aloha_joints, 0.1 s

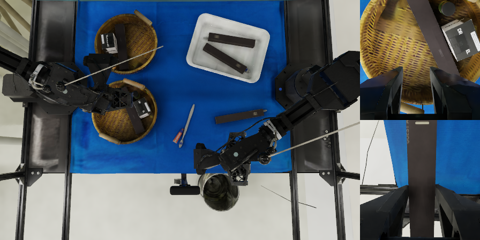R joints 36 16 -5 13 95 35, -257 -191 162, 0 -36 -93, 100 1 -1, 26. L joints -25 -15 28 11 83 -116, -75 222 183, 22 0 -98, -3 -100 -1, 26. Camera -235 11 958, 12 -1 -99, 0 -100 1
[-0.438, -0.267, 0.487, 0.191, 1.450, -2.018, 0.38, 0.635, 0.282, -0.084, 0.230, 1.664, 0.607, 0.37]

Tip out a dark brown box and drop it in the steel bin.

[-0.409, -0.281, 0.490, 0.154, 1.446, -2.078, 0.37, 0.694, 0.338, -0.152, 0.276, 1.661, 0.731, 0.00]
